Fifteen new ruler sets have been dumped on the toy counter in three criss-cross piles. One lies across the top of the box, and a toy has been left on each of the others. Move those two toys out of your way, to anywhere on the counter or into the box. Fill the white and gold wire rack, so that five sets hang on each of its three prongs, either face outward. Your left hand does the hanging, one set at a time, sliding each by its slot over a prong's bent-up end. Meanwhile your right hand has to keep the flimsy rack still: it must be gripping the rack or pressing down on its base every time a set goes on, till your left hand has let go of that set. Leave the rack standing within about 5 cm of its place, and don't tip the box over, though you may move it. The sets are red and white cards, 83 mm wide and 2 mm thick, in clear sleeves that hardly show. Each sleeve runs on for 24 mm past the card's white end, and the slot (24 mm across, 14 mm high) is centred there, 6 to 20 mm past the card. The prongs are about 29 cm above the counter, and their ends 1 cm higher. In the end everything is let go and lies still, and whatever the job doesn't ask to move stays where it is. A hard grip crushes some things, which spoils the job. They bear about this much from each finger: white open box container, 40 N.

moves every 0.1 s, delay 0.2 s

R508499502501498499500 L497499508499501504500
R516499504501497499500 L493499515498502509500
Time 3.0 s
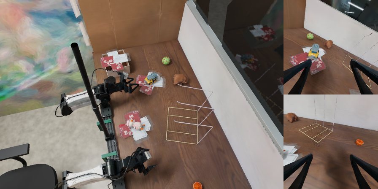C559 R511781311585538536541493409091 L486771437591511539540457419091

R525501507501494500493 L490494522498505514500
R529504510502492501493 L491481520500511514500
R532505512502490501493 L492478519501516516500
R532506513503489501500 L494478518502519516500
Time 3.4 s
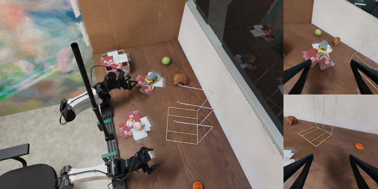C559 R520778312586532538543492410085 L480775448584531545554459427091

R532505514503489501494 L495476520504521516500
R533499514504489500495 L494475524506521516500
R537489514504489498493 L493475529508520516500
R542481513504489495495 L491476535510519516500
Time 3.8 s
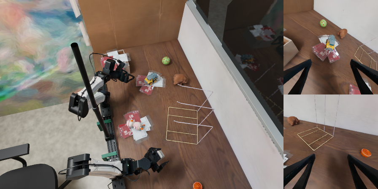C559 R529783315582534546550495413078 L475775455579553532556462426091

R543481513504489494494 L490478538511517517500
R544482512505489493500 L488480541511517518500
R543483512505490494494 L485482543510516519500
R543485512505490495500 L482486546509514521500
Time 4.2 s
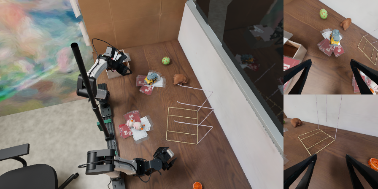C559 R544783319577531555559498419070 L471771466569571515550469419091

R543484512505490494494 L480489546509514522500
R543484512505490494495 L479490546508514523500
R543485512505490495493 L478492545507514523500
R543485512506490495495 L477494545506513524500
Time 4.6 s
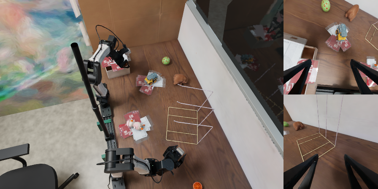C559 R557782323572527563566500425062 L466768478553585506543479412091

R543485512506490495494 L476495544505513524500
R542487512506490496500 L476497543504513524500
R541488514507490497494 L477499541503513524500
R538490515507490497500 L478500538503513523500
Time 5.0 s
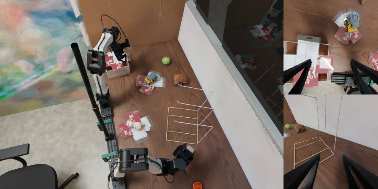C559 R569781327568523570572500431055 L461767489534594501536488408091

R526492512505492499500 L483500528503510517500
R519493515504495499500 L485502524503509515500
R516494517503497499500 L487502521502509514500
R517496519503498500500 L489504521501509514500
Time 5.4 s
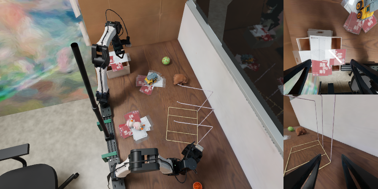C559 R579780330563518576577501436050 L455768499514599497528493404091

R513497516 L493503515501507510500
R510495509 L495505510502505506500
R509494504 L496505506502503503500
R509494504 L498507504502502502500
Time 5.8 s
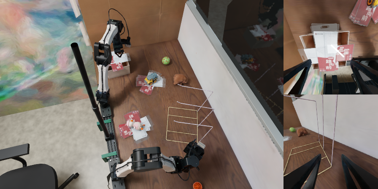C559 R582780334560518578579502438050 L452770504502600496522495403091

R508494504 L498510502
R508495504 L497509500
R506496503 L497507500
R504498502 L497505500
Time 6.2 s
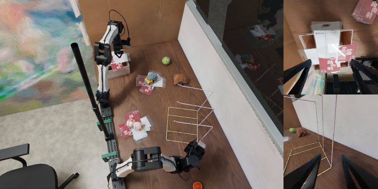C559 R583780334561517578579502438050 L451773505500600496522496402091

R502498501
L499497500
L499494501
L499494501
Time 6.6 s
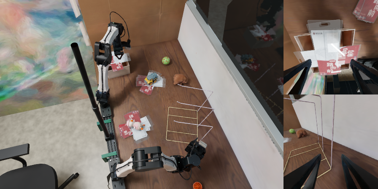C559 R584779335561516578578503438050 L451776504500600495521495402091

L499494501
L499494501
L499494501
L500494500
L500495500
L500497500
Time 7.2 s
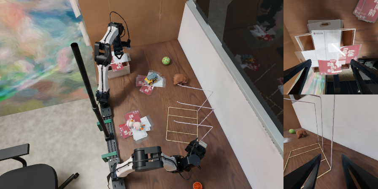C559 R584779335561516578578503438050 L451776505500600496520496402091

hold
hold
hold
R505500505 L498508502
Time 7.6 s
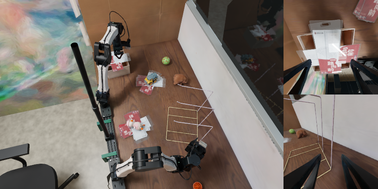C559 R584779335561516578578503438050 L451775505500600497520497402091

R509499509 L495515504
R513498514 L494521503
R515500516 L492523502
R515502515 L491523502
R513505512 L492520501
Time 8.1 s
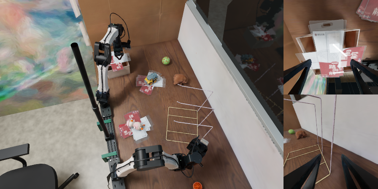C559 R588777339560515578579501439050 L451780506500600499519499402091

R511505509 L493517500
R509506507 L495514499
R507505506 L495511499
R506506506 L496509500
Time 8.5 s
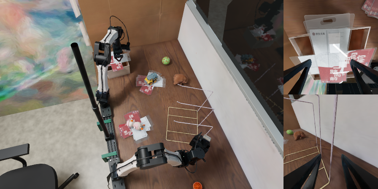C559 R591777343560515578579501439050 L449785507500600499519499402091

R505505505 L496509500
R504505502 L496511499
R502505500 L496512499
R501505499 L496510499
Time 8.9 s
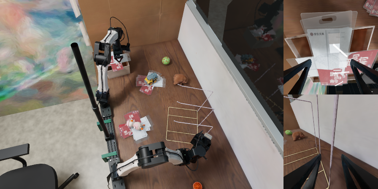C559 R593778346561515578579501439050 L449787507500600499519499402091

R500505499 L496507499
R500505499 L496505500
R500505499 L496505500
R500504499 L496505500
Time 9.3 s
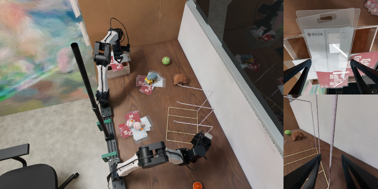C559 R593778346561515578579501438050 L449789507500600499519499402091

R500502499 L496505500
L497505500
L498504500
L500504500
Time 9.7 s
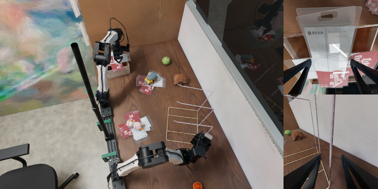C559 R593779346561516578578503438050 L449789507500600499519499402091

L500504499
L500504499
L500504499
L500504499
L500504500
L500503500
L500503500
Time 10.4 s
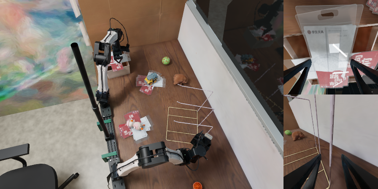C559 R593779346561516578578503438050 L448789507500600498520498402091

L500502500
L500502500
L500502500
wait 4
R500500500500500499481 L500501500499499500482
R500500500500500499481 L500501500499499500482
R500500500499500499474 L501501499499500500491
R500500500500500499482 L501501499499500500491
R500500500500500499478 L501493499499500500491
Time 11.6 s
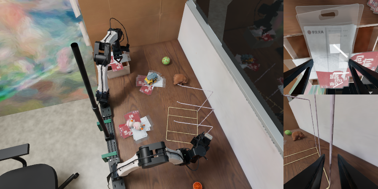C559 R593779346561516578578503438027 L448789507500600498520498402083

R500500500499500499485 L501485499
L501472499
L501461500
L507455494507500495490
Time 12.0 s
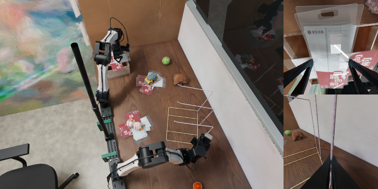C559 R593779346561516578578503438003 L448788505499600492520493402083

L511454486510500491490
L515454473509501488490
L519450466510501486490
L522453463509502485490
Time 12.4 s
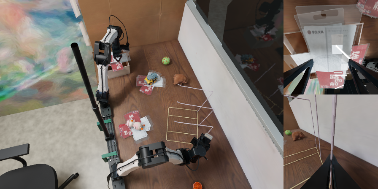C559 R593779346561516578578503438003 L448783503501600492520492402083

L524459461508502485490
L527464459507502485490
L528466458507502484490
L528467458507501484490
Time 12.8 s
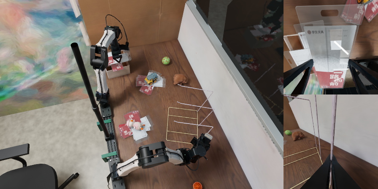C559 R593779346561516578578503438003 L452774492512599495518493402083

L528468459508501483490
L529470459508501483490
L529471458507501483490
L529472457506502483490
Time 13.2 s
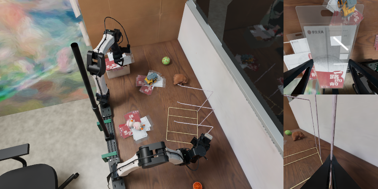C559 R593779346561516578578503438003 L459769479523597497516494401083

L528474457506501483490
L528476457505501482490
L527477456505501482490
L527477455504501482490
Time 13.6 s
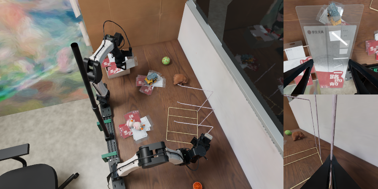C559 R593779346561516578578503438003 L467764466537593501513496401083

L526478455503501483490
L525479455502501483490
L524481455502500483490
L523481454501500483490
